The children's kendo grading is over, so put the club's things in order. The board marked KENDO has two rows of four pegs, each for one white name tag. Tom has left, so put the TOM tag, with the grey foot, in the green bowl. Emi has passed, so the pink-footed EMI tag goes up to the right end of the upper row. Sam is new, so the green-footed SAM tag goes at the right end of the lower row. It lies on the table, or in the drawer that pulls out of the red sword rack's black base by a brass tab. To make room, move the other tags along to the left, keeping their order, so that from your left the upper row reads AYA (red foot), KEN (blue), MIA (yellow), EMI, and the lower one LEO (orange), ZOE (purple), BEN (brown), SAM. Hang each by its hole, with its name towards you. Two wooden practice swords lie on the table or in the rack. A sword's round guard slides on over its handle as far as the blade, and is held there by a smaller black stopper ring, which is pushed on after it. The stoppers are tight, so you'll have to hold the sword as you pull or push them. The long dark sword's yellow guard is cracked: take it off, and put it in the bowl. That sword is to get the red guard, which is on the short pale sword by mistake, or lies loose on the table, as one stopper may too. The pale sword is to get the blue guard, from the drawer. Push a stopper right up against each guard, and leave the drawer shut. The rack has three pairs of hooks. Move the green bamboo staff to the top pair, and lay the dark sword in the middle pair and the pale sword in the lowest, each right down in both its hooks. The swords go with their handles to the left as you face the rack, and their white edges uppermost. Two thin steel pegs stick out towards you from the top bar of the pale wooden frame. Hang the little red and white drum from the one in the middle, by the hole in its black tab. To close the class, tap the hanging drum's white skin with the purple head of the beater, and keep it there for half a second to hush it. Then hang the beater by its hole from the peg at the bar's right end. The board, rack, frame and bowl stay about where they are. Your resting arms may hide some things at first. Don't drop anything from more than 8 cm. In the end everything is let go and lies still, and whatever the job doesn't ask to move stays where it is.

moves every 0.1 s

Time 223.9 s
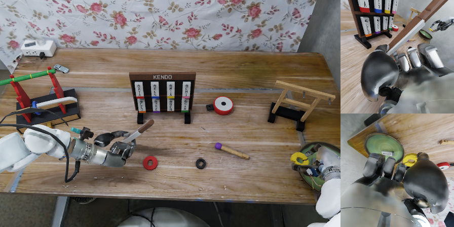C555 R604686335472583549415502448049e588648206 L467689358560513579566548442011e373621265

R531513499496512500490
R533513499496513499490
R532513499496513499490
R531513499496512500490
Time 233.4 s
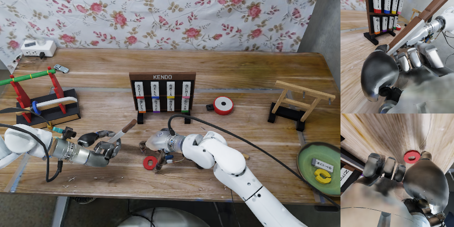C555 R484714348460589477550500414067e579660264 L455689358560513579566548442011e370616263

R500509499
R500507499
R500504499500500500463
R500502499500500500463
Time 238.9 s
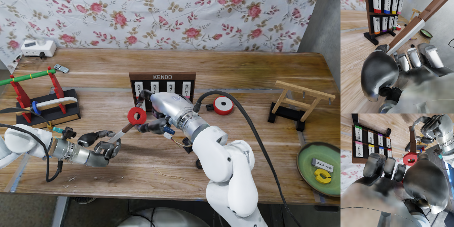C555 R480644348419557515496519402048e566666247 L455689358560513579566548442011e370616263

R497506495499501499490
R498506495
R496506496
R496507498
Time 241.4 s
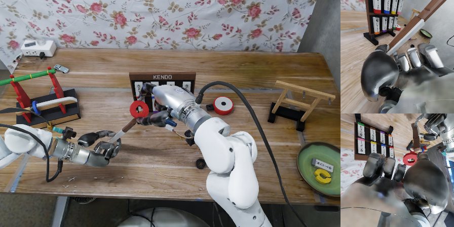C555 R481641351420558515495519402048e565666253 L455689358560513579566548442011e370616263

hold
hold
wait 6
R499502498499499501490
R498505496
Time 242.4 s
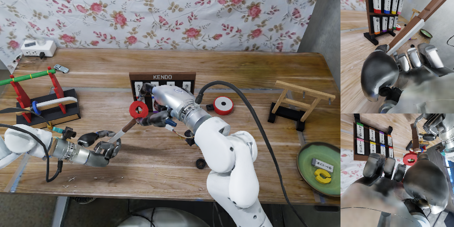C555 R481641351420558514496518402048e565666253 L455689358560513579566548442011e370616263

R499505497
R498505496
R498505495
R497505495
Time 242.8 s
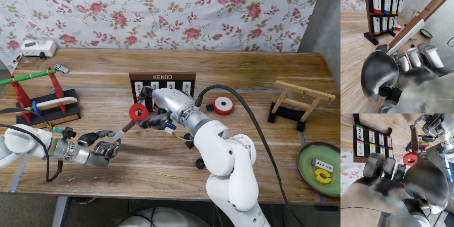C555 R481643350419557514496518402048e566666250 L455689358560513579566548442011e370616263

R497505495
R497505494500499501490
R498504495
R499504495
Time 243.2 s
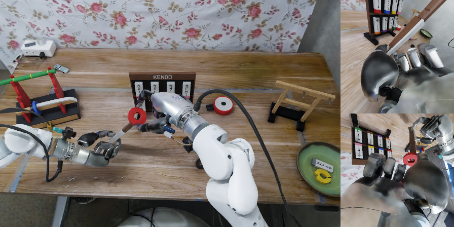C555 R480645348419557513496517402048e566666248 L455689358560513579566548442011e370616263

R498504495
R498504496
R496505497499499500490
R496505498
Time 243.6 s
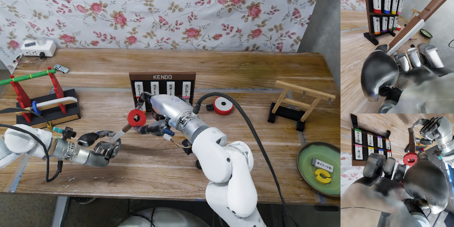C555 R480646347419557513496517402048e566666246 L455689358560513579566548442011e370616263

R496505499
R497504499
R497504500
R496505499
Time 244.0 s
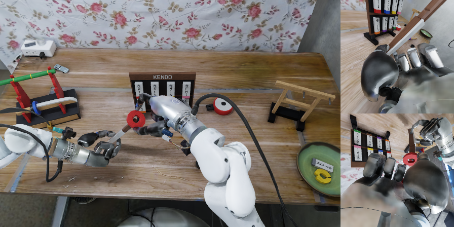C555 R479648348419557513496517402048e566666246 L455689358560513579566548442011e370616263

R496505499
R496506499
R496506500
R496507500
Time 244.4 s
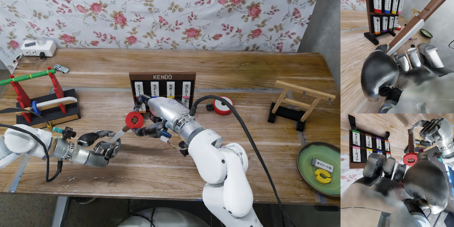C555 R478650348419557513496517402048e566666245 L454689358560513579566548442011e370616263

R495507501
R496506500
R496506500
R496506500
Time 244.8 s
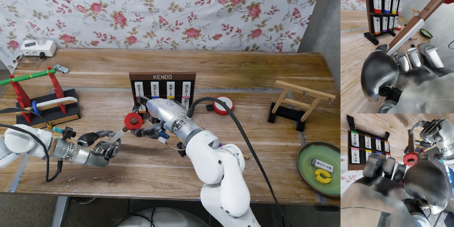C555 R477651348419557513496517402048e566667245 L454689358560513579566548442011e370616263

R496506500
R495506500
R495507500
R495507500
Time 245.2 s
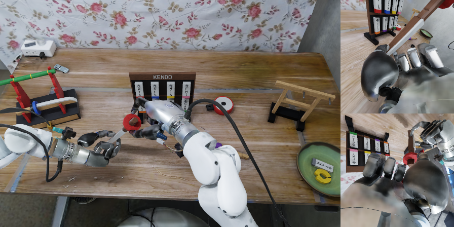C555 R475654349419557513496517402048e565667244 L454689358560513579566548442011e370616263

R495506500
R495506500
R496506500
R496506500
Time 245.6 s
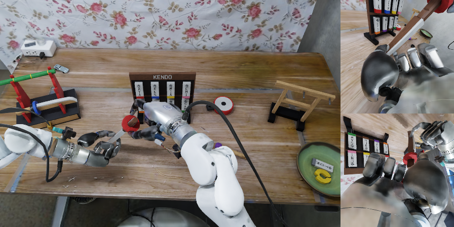C555 R474656349419557513496517401048e565667244 L454689358560513579566548442011e370616263

R495507500
R495506500
R495506500
R495506501
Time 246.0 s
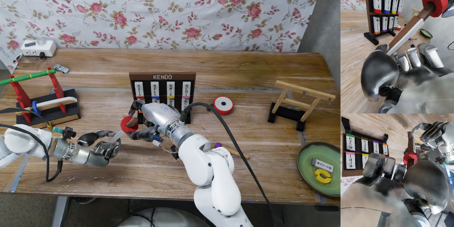C555 R473659350419557513496517401048e564667244 L455689358560513579566548442011e370616263

R496506500
R496506500
R495506500
R495506500
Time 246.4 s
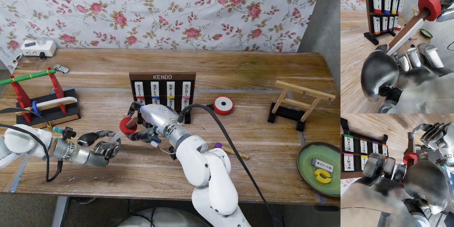C555 R471661351419557513496517401048e564667243 L455689358560513579566548442011e370616263

R496506500
R495506500
R496506500
R495506500
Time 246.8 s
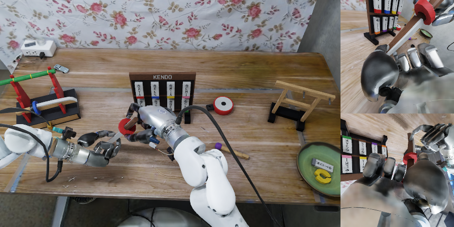C555 R470663351419557513496517401048e563667243 L455689358560513579566548442011e370616263

R495506501
R496506500
R497503500
R498501499
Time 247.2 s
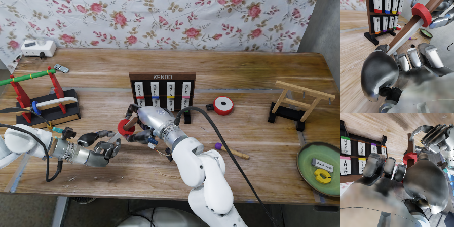C555 R469664351419557513496517401048e563667243 L454689358560513579566548442011e370616263

R500500500
hold
hold
hold
hold
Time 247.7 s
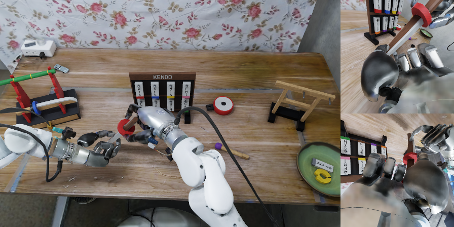C555 R469664351419557513496517401048e563667243 L454689358560513579566548442011e370616263

R500500500500500500523
R500500500500500500523
R500500500500500500514
hold
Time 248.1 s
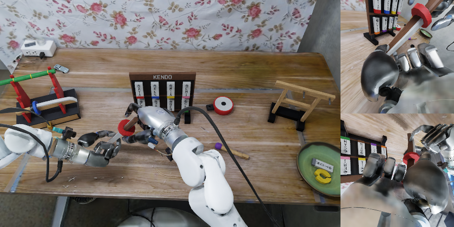C555 R469664351419557513496517401064e563667243 L455689358560513579566548442011e370616263

hold
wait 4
R506489497
R513477494
R518466494
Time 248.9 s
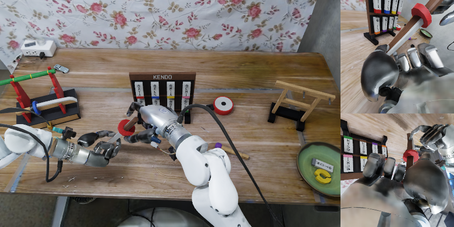C555 R471661350419557511497516401064e564667243 L455689358560513579566548442011e370616263

R519465494
R519465494
R519465494
R523476495501501498500
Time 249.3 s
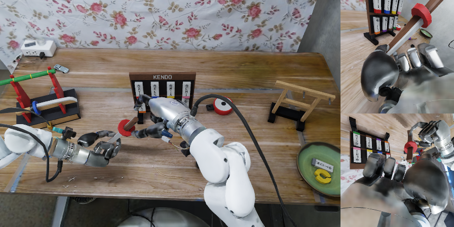C555 R478649347419557511497515401064e566666246 L455689358560513579566548442011e370616263

R528488496500501497500
R527508498499501495500
R525522500498501494500
R523531499497500493500
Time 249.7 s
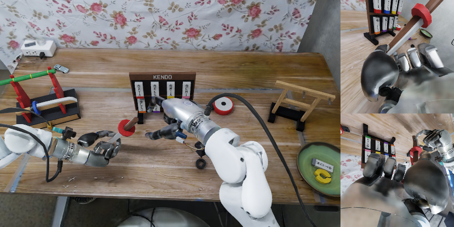C555 R489651346423563511498514401064e573665244 L455689358560513579566548442010e370616263

R524533500497501493500
R525532500497501493496
R524532499497501493500
R524532500497501493500
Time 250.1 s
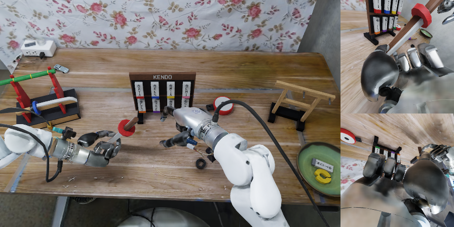C555 R498663346429570509498512401063e579662239 L455689358560513579566548442010e370616263

R523533499497501494500
R523532499497501494500
R524533498497500493500
R523532499497500493500
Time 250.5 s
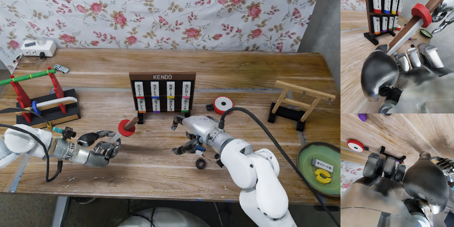C555 R505673346435575507499509400062e584660236 L455689358560513579566548442010e370616263

R524532499497501493500
R523532499497501493495
R523532499497500493495
R523532499497500494500
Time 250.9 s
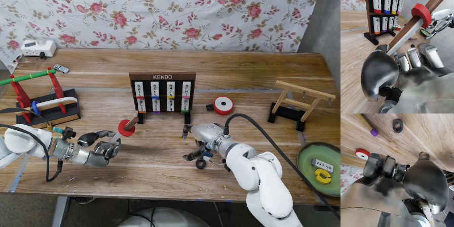C555 R515687346443582505499505400057e588658234 L455689358560513579566548442010e370616263

R524532499497501494500
R515520498498501496500
R512517499499500496500
R513518500499500496500
